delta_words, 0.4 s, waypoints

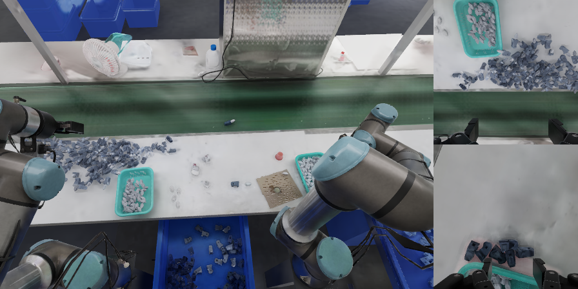R 579 933 538, -1 100 -1, 43 0 -90, 56. L -467 618 450, -1 88 48, -100 1 -4, 87. Camera 1047, 1 84 55, 100 -1 0

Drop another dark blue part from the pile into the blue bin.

R right 14 down 34 away 7 tipaway 0 close 1 L open 1
